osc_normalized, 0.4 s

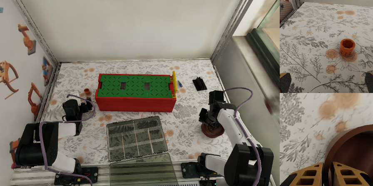R 226 -360 70, 21 -11 -97, -50 -87 0, 9. L 386 339 65, 88 19 -43, 20 -98 -2, 93. Camera -102 16 879, 54 -3 -84, -5 -100 1

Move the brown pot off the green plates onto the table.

[-0.018, -0.031, -0.103, 0.007, 0.002, -0.029, 1.00, 0.000, 0.000, 0.000, 0.000, 0.000, 0.000, -1.00]
